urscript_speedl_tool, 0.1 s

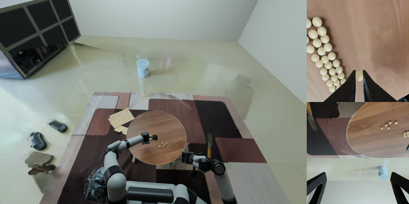R 282 883 344, 5 82 57, -100 2 7, 89. L -31 1162 568, 3 100 3, 8 3 -100, 9. Camera 1218, 3 72 69, 100 -4 0

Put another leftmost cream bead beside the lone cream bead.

speedl(in_tool([0.000, 0.000, 0.000, 0.00, 0.00, 0.00]), a=5) # right
rq_move(3) # right
speedl(in_tool([0.088, 0.020, -0.007, 0.01, 0.07, 0.22]), a=5) # left
rq_move(245) # left
